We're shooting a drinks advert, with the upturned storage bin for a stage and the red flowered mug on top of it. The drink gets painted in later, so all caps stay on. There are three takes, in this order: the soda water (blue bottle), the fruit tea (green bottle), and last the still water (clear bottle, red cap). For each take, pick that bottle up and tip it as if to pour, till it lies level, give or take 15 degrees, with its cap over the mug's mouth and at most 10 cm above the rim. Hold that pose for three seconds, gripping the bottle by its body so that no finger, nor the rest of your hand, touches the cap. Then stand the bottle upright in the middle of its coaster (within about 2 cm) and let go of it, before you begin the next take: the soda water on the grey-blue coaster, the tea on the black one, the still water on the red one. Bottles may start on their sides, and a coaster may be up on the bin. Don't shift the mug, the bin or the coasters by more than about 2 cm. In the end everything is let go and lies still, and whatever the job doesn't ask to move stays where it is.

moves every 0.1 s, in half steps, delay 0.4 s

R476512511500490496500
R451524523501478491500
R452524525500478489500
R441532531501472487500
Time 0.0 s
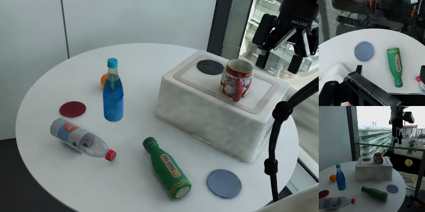C539 R568584386486595471407477471088e557499290

R441538536502468482500
R443536537502468482500
R437538537502466482500
R433540539504464481500
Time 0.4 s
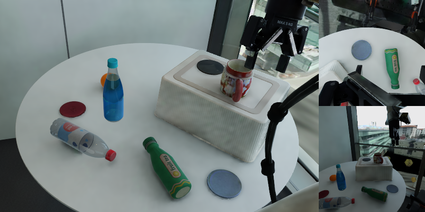C539 R561585388490595470409479465088e555499292

R442534538504466483500
R440534538504464481500
R436534540504464481500
R442530539504466483500
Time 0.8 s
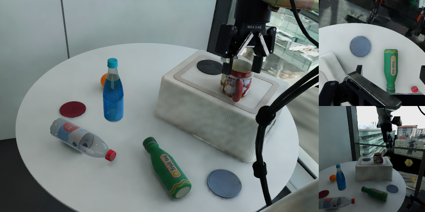C539 R551591392501595468414485451088e553499296

R437532543504464483500
R434532545504462481500
R440528545502466484500
R434530545502464482500
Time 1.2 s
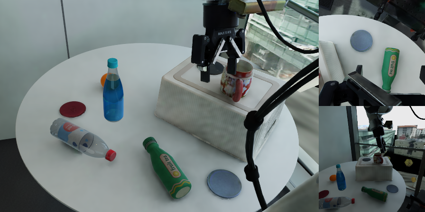C539 R540597395514594470423491437088e549500301

R430532546502462482500
R438530545502466484500
R432532546502464484500
R430534546502462484500
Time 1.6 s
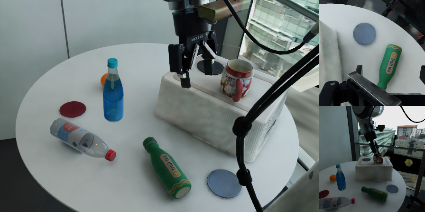C539 R530602398526593473434497425088e545501307

R437528543503466486500
R431530544502464484500
R426532546502462484500
R433528543503464486500
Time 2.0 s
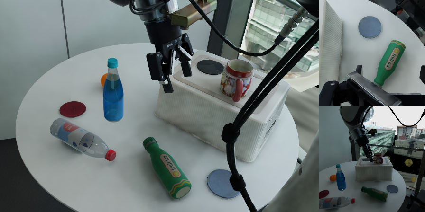C539 R520607401538590479448502415088e540504313

R427532543501462485500
R423532545502460484500
R431528544501466487500
R427532543501464485500
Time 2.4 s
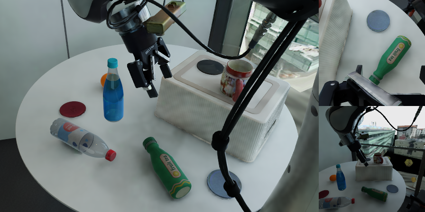C539 R510612405547587486463505407088e534507318

R424534547500462483500
R433528543501466485500
R427530545500464483500
R426532546500462483500
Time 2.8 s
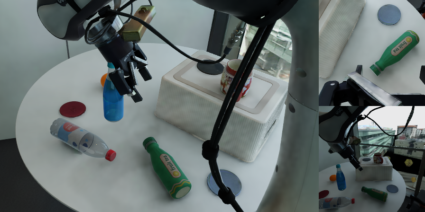C539 R500617408555583495480507402088e527511324

R436526544500466483500
R432530546500466483500
R429532549501464480500
R436528546500468483500
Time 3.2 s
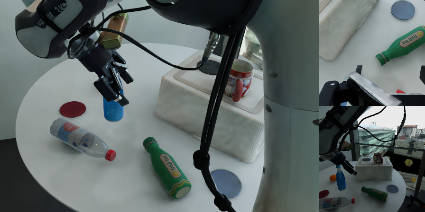C539 R490623412561579505498508400088e520517328

R433532549499466481500
R434536556499464481500
R441530553499468481500
R441536559501466480500
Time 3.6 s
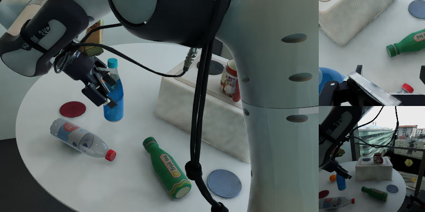C539 R480628417564575517516508402088e513523332

R442540567501466480500
R447538568502466482500
R455542573501470485500
R464540574501474487500
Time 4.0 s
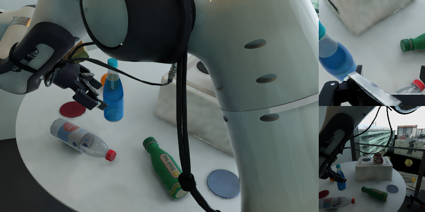C539 R471634422566570527532506406088e507531335

R470536574502476489500
R475530568503478490500
R478518554502484495500
R481512546503486497500
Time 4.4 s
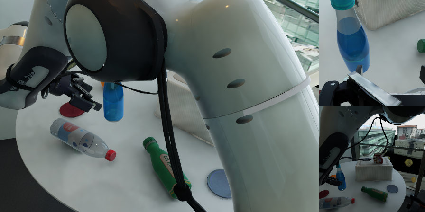C539 R466641429567564537546502411088e501539338

R484506543503488497500
R487504539503490497500
R491506538503490497500
R490506536501490497500
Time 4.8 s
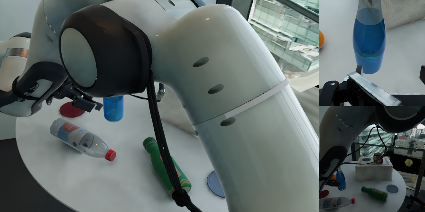C539 R464646436567562542553500415088e499546340

R491508533501492497500
R491506533502492499500
R493504531502492499500
R491502527502494499500
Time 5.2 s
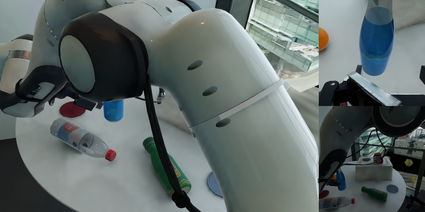C539 R464648439566561543555499417088e498548341

R492500523502494499500
R491498521502494499500
R490498519502494499500
R492496518502494499500
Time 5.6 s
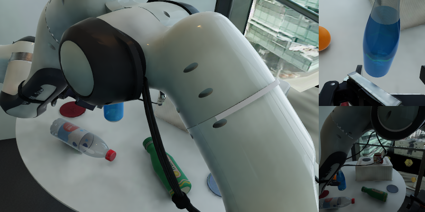C539 R464649441566561544556499417088e498550342

R493498516
R495498510
R495500504
hold
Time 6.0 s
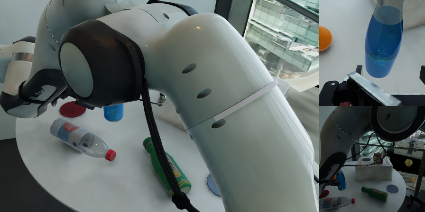C539 R464649442566560545557499418088e498551342

hold
hold
hold
hold
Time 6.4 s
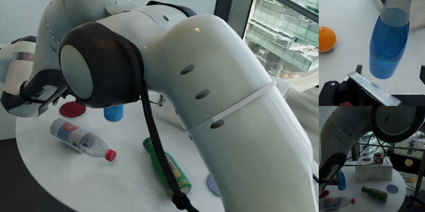C539 R463649444565560546558499419088e498551343

hold
hold
R521518511
R538536522
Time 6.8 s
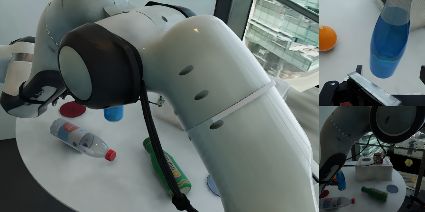C539 R463649444565560547559499419088e497552343

R538538522
R542542525
R541540523
R536536521
R527526515
R523522510
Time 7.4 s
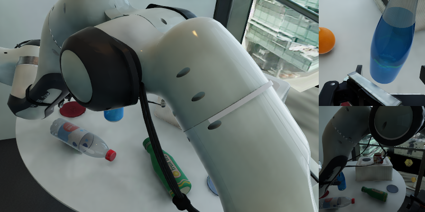C539 R467652447566559547559499419088e498553344

R521520509
R520518507
R517518506
R517518506
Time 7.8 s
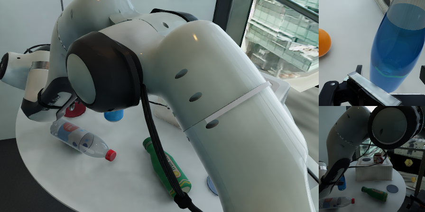C539 R471657450566559547559498419088e499555346

R517518506
R515516505
R515514505
R515514505
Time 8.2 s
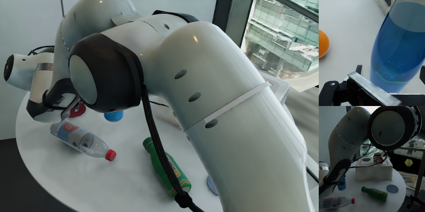C539 R473659452566559547559498419088e499556346

R512512504
R509510501
R506508500
R506506498
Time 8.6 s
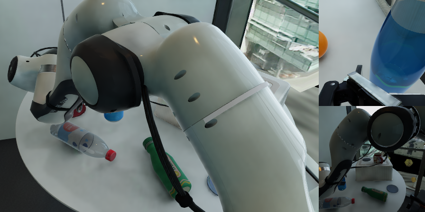C539 R475660453566559547559498419088e500557347

R504506499
R506506498
R506506498
R505506496
R502504495
R500502494
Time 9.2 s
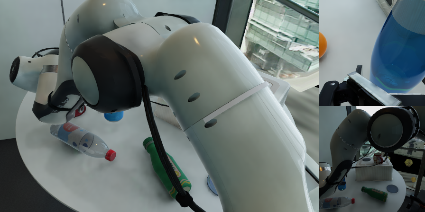C539 R476661453566559547559498419088e500557347

R500500494
R500498496
R501496497
R502496499
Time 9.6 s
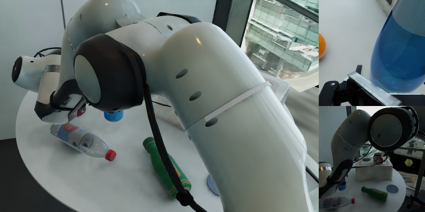C539 R476661454565560547559499419088e501557348

R502496499
R502496499
R502496499
R502496499
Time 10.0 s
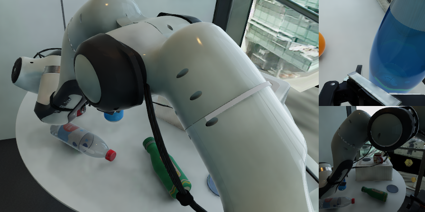C539 R476662453565560546558499419088e501557348

R502496499
hold
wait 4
R498500501500500500460
R498500501500500500460
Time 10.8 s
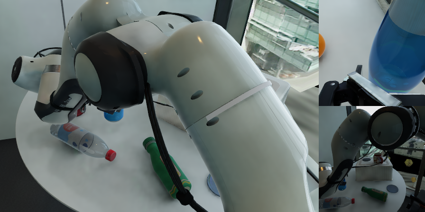C539 R476661453565560546558499419088e501557348

R498500501500500500460
R498500501500500500460
R498500501500500500460
R500500500500500500460
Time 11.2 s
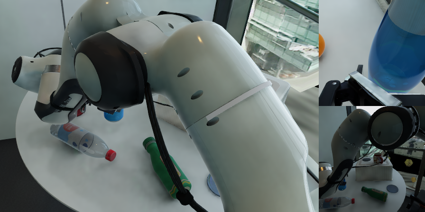C539 R476661453565560546558499419080e501557348

R500500500500500500460
R500500500500500500460
hold
hold
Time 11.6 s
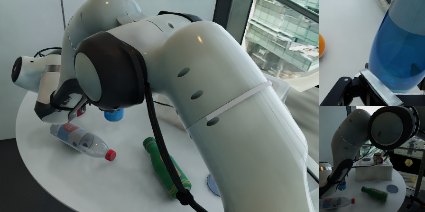C539 R476661453565560546558499419065e501556348

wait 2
R500480500
R500462500
R509428496494502507490
R521400492489504511490
R542388482476506520490
R561388470465508531490
R572398464457508538490
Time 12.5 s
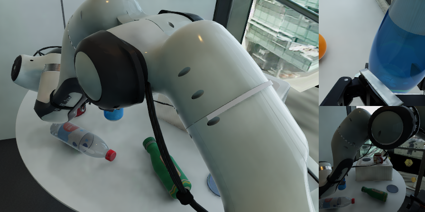C539 R476659453565560547558500419065e502555348

R579406459456508541490
R576418453454506541490
R570426449456504541490
R565434445456504541490
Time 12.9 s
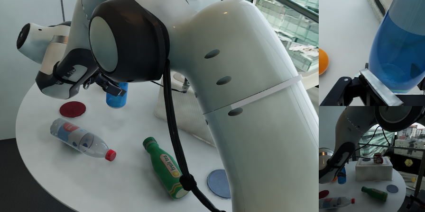C539 R481645454560570539555499417065e509543347

R562438444456504543490
R562442444456504543490
R563444441456504541490
R564444439456506541490
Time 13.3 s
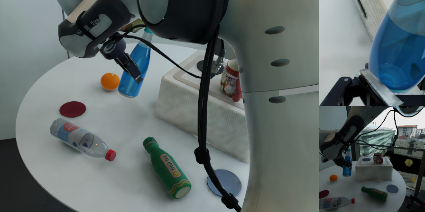C539 R493632450546586520551492415065e524529345

R562444438454504541490
R560444438455504543490
R557444442455504543490
R531456458468502534490
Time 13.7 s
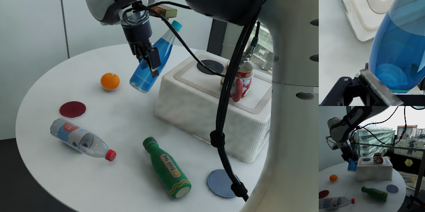C539 R505624444528596500550486414065e535522342

R529454463468500534490
R528452461465500537490
R516458470472500532490
R527454475471502537490
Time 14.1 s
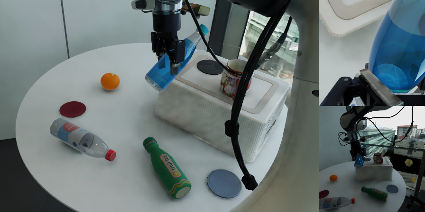C539 R517617436510597480548477415065e543518340

R531454475470502539490
R522460479472500534490
R522462485474500533490
R517466489476500533490
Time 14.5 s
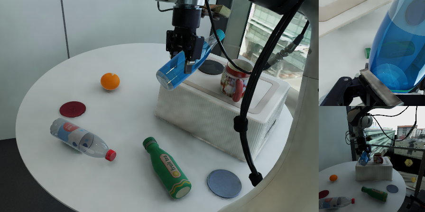C539 R524613430497594467548472417065e549518340

R511468489476498533490
R510470494480498531490
R500476500486498525490
R499476503488498524490
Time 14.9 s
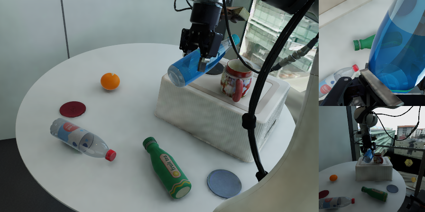C539 R531608425485589456549468419065e553519341

R496476501489496521490
R496474501489496521490
R498476501489496521490
R497478503491496521490
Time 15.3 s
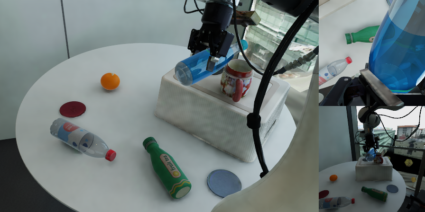C539 R535606423477583449550465420065e557521343

R497478503491498521490
R499478503491498521490
R495478504493498520490
R492480507494496517490
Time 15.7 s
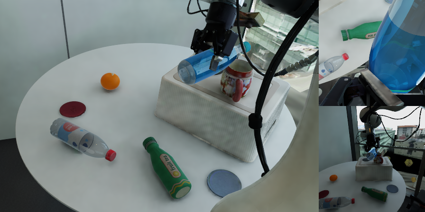C539 R537605421474580446551464422065e558522344

R490482508496496517490
R487484509497494514490
R486484508497494514490
R486484508497496514490
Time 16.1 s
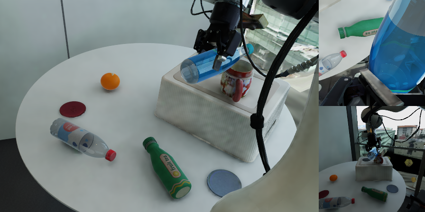C539 R538604421471578444551463422065e559523345

R489486511498496511490
R494488511501498508490
R499492509
R500494506
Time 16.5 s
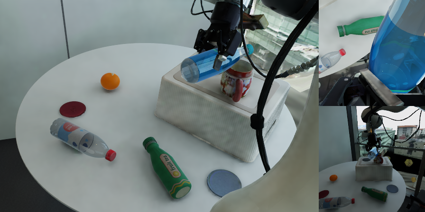C539 R538603420470577443552463423065e560524345

R501496502
hold
hold
hold
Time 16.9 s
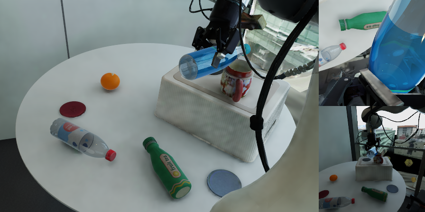C539 R537602422467575443555466424065e560526347

R499502496
hold
hold
hold
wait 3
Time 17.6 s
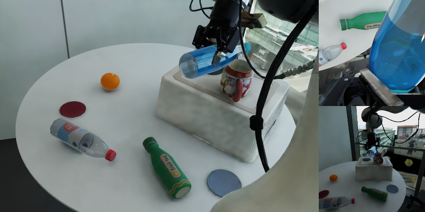C539 R537602422467575443555466424065e560526347

hold
hold
hold
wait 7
R501502504
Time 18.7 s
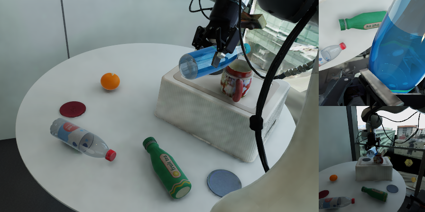C539 R537602421467575442555466424065e560526347

R501502504
hold
hold
hold
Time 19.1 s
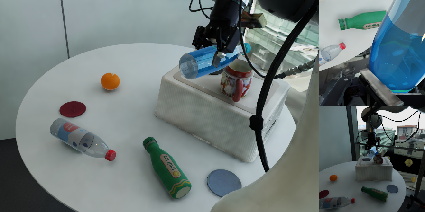C539 R537601421467575443555466424065e560525347

hold
hold
hold
hold
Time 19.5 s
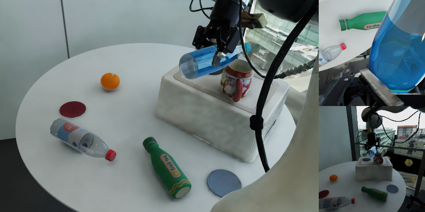C539 R537602422467575443555466424065e560525347

hold
hold
hold
hold
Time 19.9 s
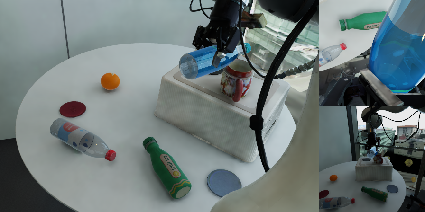C539 R537602422467575443555466423065e560525347

hold
hold
hold
hold
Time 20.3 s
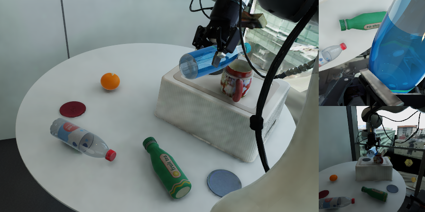C539 R537602422467575443555466423065e560525347

hold
hold
hold
hold
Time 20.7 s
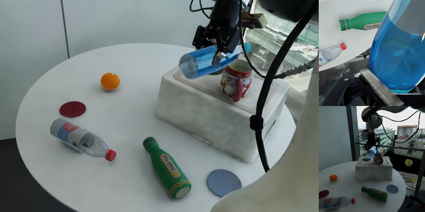C539 R537602422467575443555466423065e560525347

hold
hold
hold
hold
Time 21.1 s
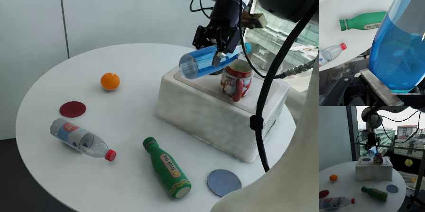C539 R537602422467575443555466423065e560525347

hold
R508508486502504489490
R516516475504508477490
R526524456507514463490
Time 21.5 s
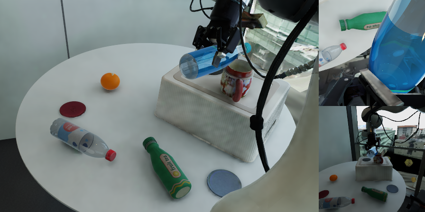C539 R537602422467575443555466423065e560525347

R538526438509516451490
R545526427511518446490
R544526421513518444490
R546528418512518442490
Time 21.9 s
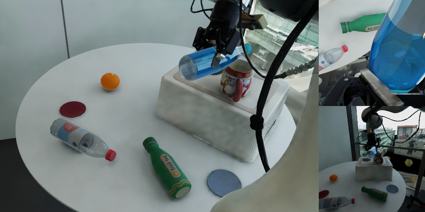C539 R537603422468577445551465422065e560524345

R546532418512518442490
R547534422512516442490
R547536426514516443490
R546536431514516443490
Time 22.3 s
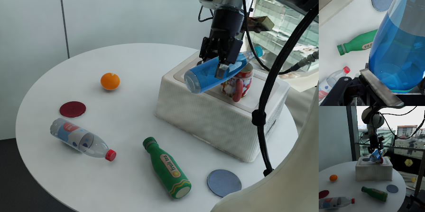C539 R542608415481585451534458416065e557516336

R546538435514518443490
R543540440514518443490
R543542445514518443490
R541544452515516445490
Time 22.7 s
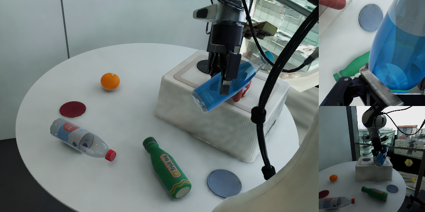C539 R548614406500589455514456411065e553509327

R538546455515516445490
R536548460517516444490
R534550466517516444490
R533554470515516445490
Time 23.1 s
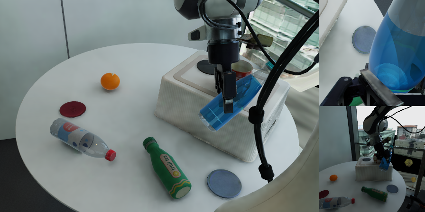C539 R553622398519589458493459409065e550506321

R531558475515516445490
R531564480515516445490
R528568485515516445490
R529572487513514446490
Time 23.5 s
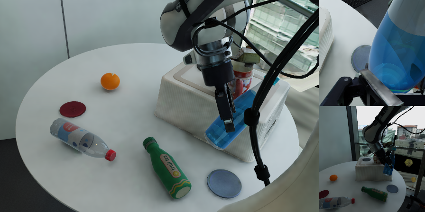C539 R557630392538584460474468409065e548506321

R527574487513514446490
R527572492511512451490
R525562497508510458490
R521546505505506468490
